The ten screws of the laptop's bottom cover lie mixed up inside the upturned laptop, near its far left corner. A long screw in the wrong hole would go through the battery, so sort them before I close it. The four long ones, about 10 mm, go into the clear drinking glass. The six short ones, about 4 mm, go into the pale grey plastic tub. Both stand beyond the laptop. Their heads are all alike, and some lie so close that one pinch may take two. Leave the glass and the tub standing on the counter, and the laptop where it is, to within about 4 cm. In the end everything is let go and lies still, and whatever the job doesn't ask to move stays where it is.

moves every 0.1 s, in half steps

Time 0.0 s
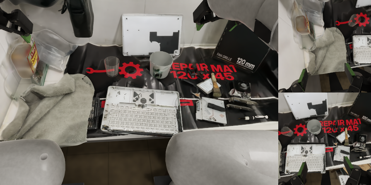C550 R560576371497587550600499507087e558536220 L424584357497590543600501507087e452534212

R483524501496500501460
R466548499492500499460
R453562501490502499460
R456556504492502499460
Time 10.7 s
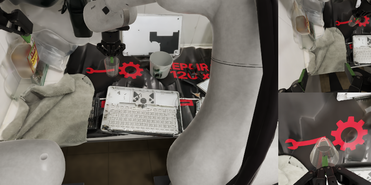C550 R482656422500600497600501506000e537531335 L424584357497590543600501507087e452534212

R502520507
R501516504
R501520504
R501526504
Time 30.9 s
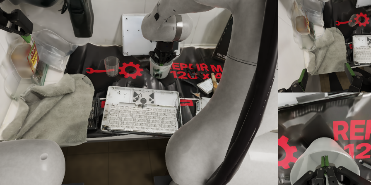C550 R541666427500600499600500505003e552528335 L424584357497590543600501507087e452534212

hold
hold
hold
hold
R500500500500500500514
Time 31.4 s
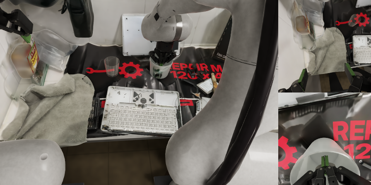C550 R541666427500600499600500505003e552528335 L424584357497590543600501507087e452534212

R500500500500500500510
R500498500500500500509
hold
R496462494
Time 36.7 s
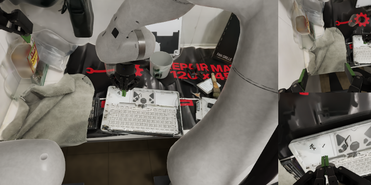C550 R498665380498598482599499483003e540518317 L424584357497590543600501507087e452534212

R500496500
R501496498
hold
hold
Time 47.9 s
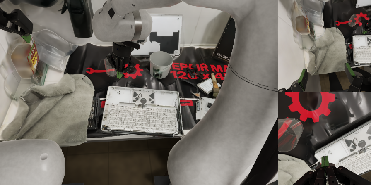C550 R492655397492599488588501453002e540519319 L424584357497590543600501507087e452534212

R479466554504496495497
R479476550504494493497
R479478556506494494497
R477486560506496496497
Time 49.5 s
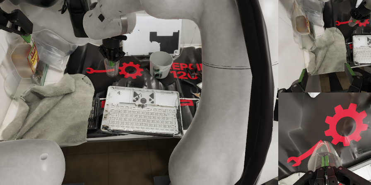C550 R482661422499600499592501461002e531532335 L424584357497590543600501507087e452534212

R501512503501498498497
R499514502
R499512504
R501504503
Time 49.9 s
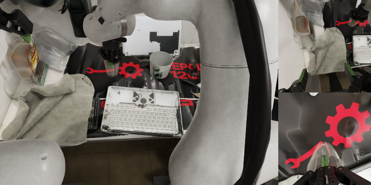C550 R482664422499600498592500462002e531534336 L424584357497590543600501507087e452534212

hold
hold
hold
R501498503503498499514
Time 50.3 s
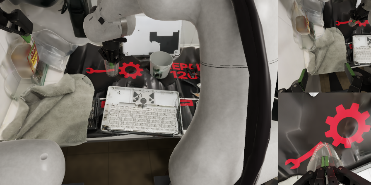C550 R482664423499600499593500462003e531534336 L424584357497590543600501507087e452534212

R502500501503500499510
R501500498501500498510
R501498498
R500460500497498501500
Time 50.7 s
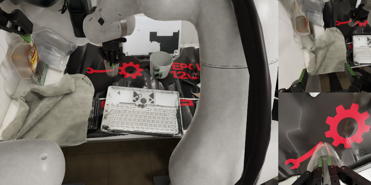C550 R482664422500600499593500462013e530534336 L424584357497590543600501507087e452534212

R503426499
R505412479495496502500
R508428458493494502500
R512472441492494504500
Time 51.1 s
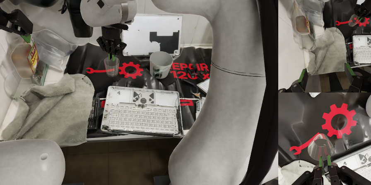C550 R483648417499600496594500465013e534526328 L424584357497590543600501507087e452534212

R517494438492496504500
R518514434492496504500
R513520437494494504500
R512528441494494504500
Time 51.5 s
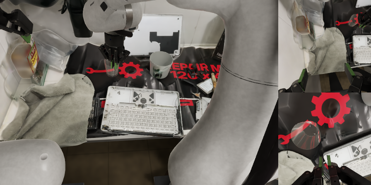C550 R486650406498600491595499468013e537521323 L424584357497590543600501507087e452534212

R513534443494496504500
R512540447495496502500
R511542449495494502500
R506524470
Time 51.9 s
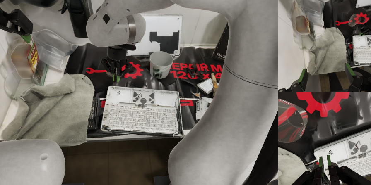C550 R489658394497599487596499472013e537520321 L424584357497590543600501507087e452534212

R506520477497498503500
R505520474
R506528464497498503500
R502516482
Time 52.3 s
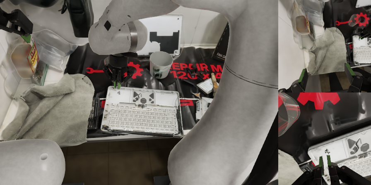C550 R491663388496599485596500473013e538520321 L424584357497590543600501507087e452534212

R503510486497498501500
R503510486
R502514482
R502514488
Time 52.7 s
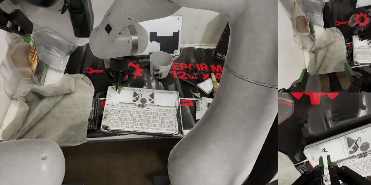C550 R492665386496599483597500474013e538520321 L424584357497590543600501507087e452534212

R501510490
R499510489499498502500
R499510489
R499510489
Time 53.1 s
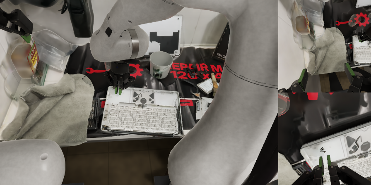C550 R492667383496598483597500475013e538520321 L424584357497590543600501507087e452534212

R499506496
R498504499
hold
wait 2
R497506501
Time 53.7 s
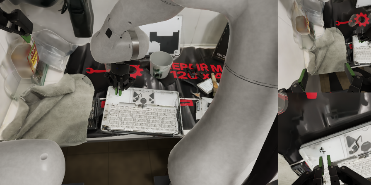C550 R492667383496598483597500475013e537520321 L424584357497590543600501507087e452534212

R497512501
R499516502
R499510502
R499506502
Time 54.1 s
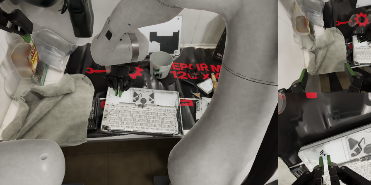C550 R492670383495598483597500475013e537521323 L424584357497590543600501507087e452534212

R499506502
R500508500
R500508500
hold
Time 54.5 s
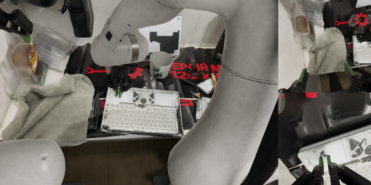C550 R492671383495598483597500475013e537522323 L424584357497590543600501507087e452534212

hold
hold
hold
R499498502
R499496502
R501496503
hold
R503500499
R503504499
R503504499
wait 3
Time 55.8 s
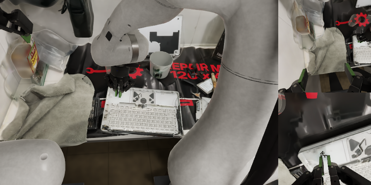C550 R492671383495598483597500475013e537522324 L424584357497590543600501507087e452534212

R502502501498500499487
R502502501498500499487
R502502501500500500489
hold
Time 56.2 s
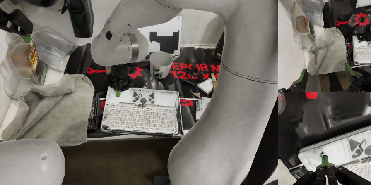C550 R492671383495598483597500475002e537522323 L424584357497590543600501507087e452534212

R502476501
R502450501
R501454498
R500480494
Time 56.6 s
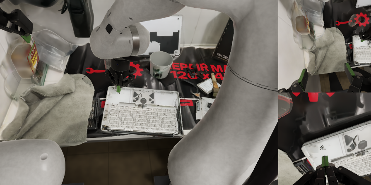C550 R492664384496599483597500475002e538519319 L424584357497590543600501507087e452534212

R498508495
R497506501
R497494501
R498494499
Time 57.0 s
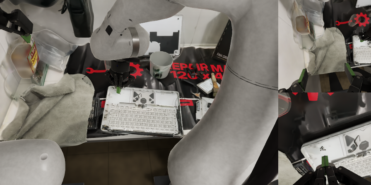C550 R492665384495598483597500475002e538519320 L424584357497590543600501507087e452534212

hold
hold
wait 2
R519488517500496500498
R539476534503492499498
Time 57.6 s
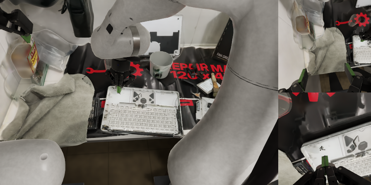C550 R493664384495598483597501476002e538519319 L424584357497590543600501507087e452534212

R552466547504490499498
R549468542505490498498
R544472538503490499498
R547472541503488497498
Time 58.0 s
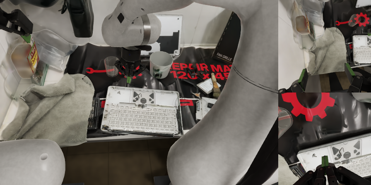C550 R504657394497599486599501484002e542517318 L424584357497590543600501507087e452534212

R548470544504488499498
R547470541505490498498
R546470539503490499498
R547470541503490499498
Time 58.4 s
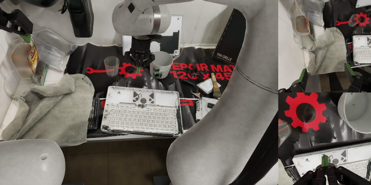C550 R513651402498599489600501491002e545517317 L424584357497590543600501507087e452534212

R546472543504490499498
R549474542505490498498
R549478542503490497498
R550482545503490499498
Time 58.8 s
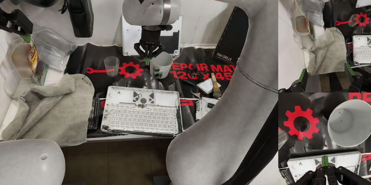C550 R524645412499600492600501499002e547517318 L424584357497590543600501507087e452534212

R552490547504490499498
R552496547504490499498
R548506546504490499498
R549516548504490499498
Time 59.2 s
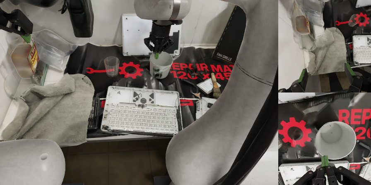C550 R534645421499600495600501507002e550519322 L424584357497590543600501507087e452534212

R540538539504488499498
R530552529504488499498
R514558515504490499498
R509550511504494499498
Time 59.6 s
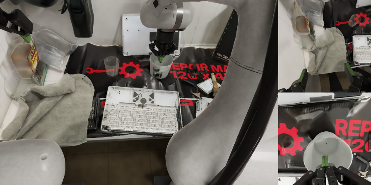C550 R539654426499600497599501514002e551523329 L424584357497590543600501507087e452534212

R506540506503494499498
R504522506
R504518506
R504518506
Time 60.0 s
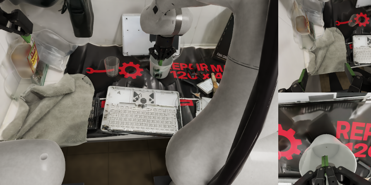C550 R540660427499600498599501516002e551525332 L424584357497590543600501507087e452534212

R505522504503498499498
R504520506
R503514503
R503514503
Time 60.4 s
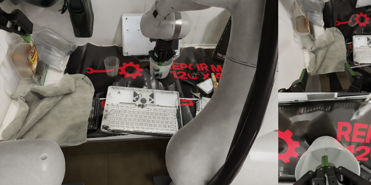C550 R540664427499600499599501517002e551527334 L424584357497590543600501507087e452534212

R504516506
R504514506501498498498
R503508503
R503502503
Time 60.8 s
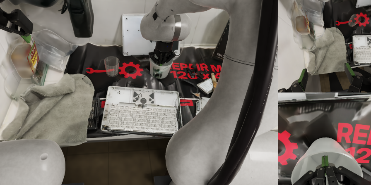C550 R540666427499600499598501518002e551528335 L424584357497590543600501507087e452534212

hold
hold
R501500503502500501514
R501502503502500501511
R500500500500500500510
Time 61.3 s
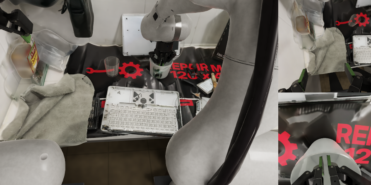C550 R541666427499600499598501518013e551528335 L424584357497590543600501507087e452534212

R498498499
R495460496498496499500
R492426491498494499500
R485396482496490499500
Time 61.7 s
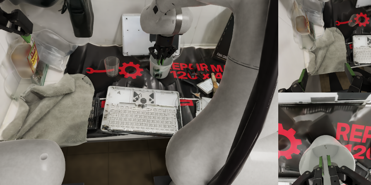C550 R539656427500600498598500521012e551525331 L424584357497590543600501507087e452534212

R479398476494490498500
R467438466494490500500
R459468460496488501500
R451498452496488499500
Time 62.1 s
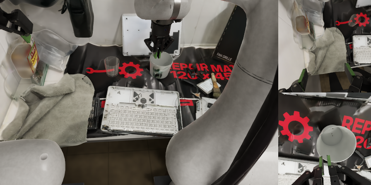C550 R532644420501600494596501530012e550519321 L424584357497590543600501507087e452534212

R449504451496490499500
R450510453496490499500
R454516455496490499500
R455524457496490499500
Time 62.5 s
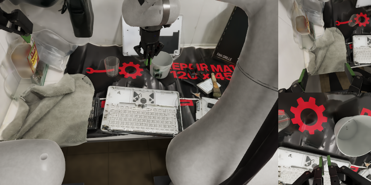C550 R522647410502600491593501537012e547517319 L424584357497590543600501507087e452534212

R455528457497490497500
R459530460497488497500
R458534462499488497500
R458534462498490499500
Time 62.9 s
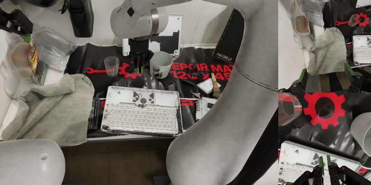C550 R512653401505599489589501546012e544518319 L424584357497590543600501507087e452534212

R459536460496490499500
R457534460497490497500
R456534462497490497500
R474520478499494497500
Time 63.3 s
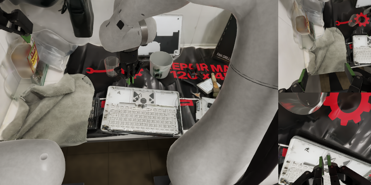C550 R503660393508599486585501552012e541519320 L424584357497590543600501507087e452534212

R481516483498496499500
R481516483498494499500
R471524473498492499500
R482514485
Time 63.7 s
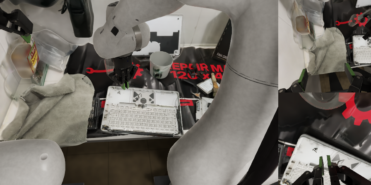C550 R499663389509599485583501556012e539520322 L424584357497590543600501507087e452534212

R492508491
R492508491501498498500
R486512487
R485510489
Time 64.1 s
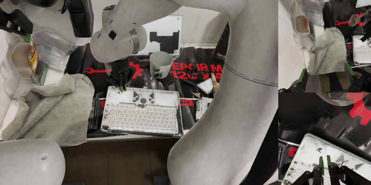C550 R496665386510598485582500557013e538521322 L424584357497590543600501507087e452534212

R492508493
R494508494500500500500
R490508492
R490508492500498500500
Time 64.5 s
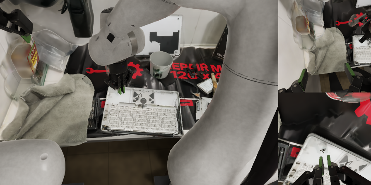C550 R495667385510598485582501557013e537521323 L424584357497590543600501507087e452534212

R495504496
hold
hold
hold
R501510503
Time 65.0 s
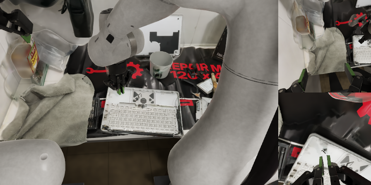C550 R494667384510598485581501558013e537521323 L424584357497590543600501507087e452534212

R501518503
R499520502
R499512502
R499504502
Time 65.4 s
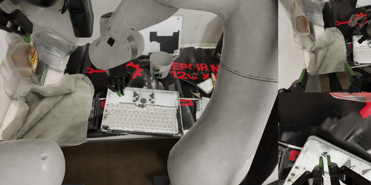C550 R495671385510598485582501558013e536523325 L424584357497590543600501507087e452534212

R499502502
R499502502500500500487
R499502502500500500487
R499502502500500500489
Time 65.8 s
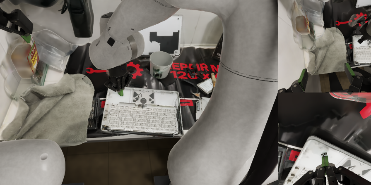C550 R495671385510598485582501558002e537523325 L424584357497590543600501507087e452534212

hold
R499476502
R499450502
R501454498
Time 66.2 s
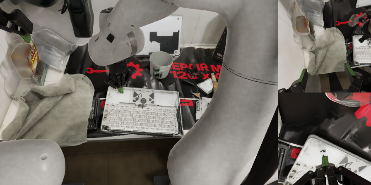C550 R495665386510599486582500558002e537521323 L424584357497590543600501507087e452534212

R500480494
R500508494
R498506499
R498494499
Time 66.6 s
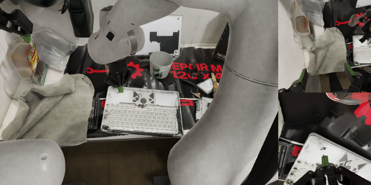C550 R494665385510598486582501558002e537520322 L424584357497590543600501507087e452534212

R499494497
hold
hold
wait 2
R492480525502510501498
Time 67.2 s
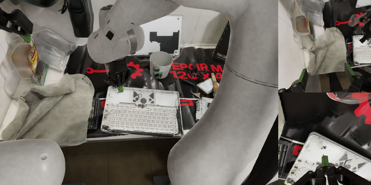C550 R494664385509598485582501557002e538520321 L424584357497590543600501507087e452534212

R483460549503520503498
R478442571506524502498
R478442571504524501498
R477454562506524502498
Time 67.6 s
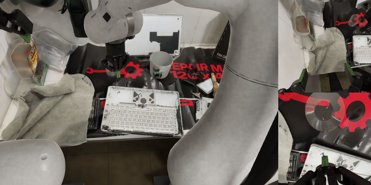C550 R490654397505599488590500544002e538520321 L424584357497590543600501507087e452534212

R479466556504524501498
R482478553506524502498
R481482555504524501498
R480492559506524500498
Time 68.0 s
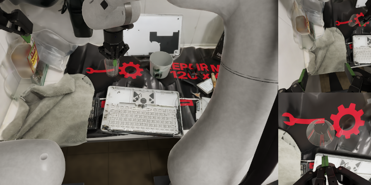C550 R486648409501600491596501527002e537522324 L424584357497590543600501507087e452534212

R480500559504522499498
R479516556506522500498
R484528554506524500498
R490542535507522498498
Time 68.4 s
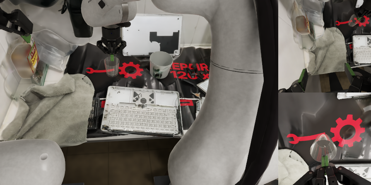C550 R483650420499600495599502510002e534528331 L424584357497590543600501507087e452534212

R494544517505518498498
R498538506505514498498
R501518504504508499498
R501516504
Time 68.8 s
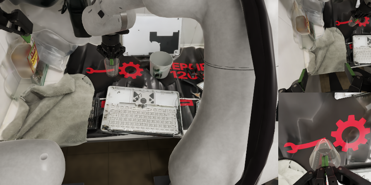C550 R482658422499600498600501500002e532531334 L424584357497590543600501507087e452534212

R501516503503504499498
R501520503
R501520503
R499514502501502498498
